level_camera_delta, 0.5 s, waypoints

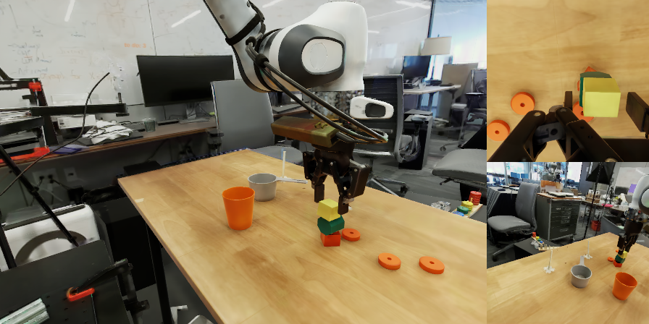R 160 244 475, -1 100 -1, -49 1 87, 59. Camera 337, -2 30 95, 100 5 0

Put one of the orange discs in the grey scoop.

R510466493501500499499
